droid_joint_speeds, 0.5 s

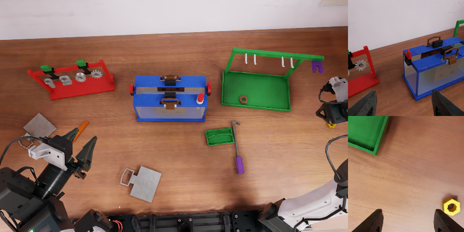R joints -41 110 86 -56 -14 -53, 327 -483 105, 28 7 -96, 22 -97 0, 44. L joints 39 32 28 -24 64 27, 232 251 249, 88 -43 -20, -44 -90 -1, 50. Camera 72 27 797, 35 -1 -94, -4 -100 0

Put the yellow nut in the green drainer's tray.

[-0.20, 0.29, 0.44, -0.28, 0.11, -0.25, 0.50, 0.00, 0.00, 0.00, 0.00, 0.00, 0.00, 0.46]
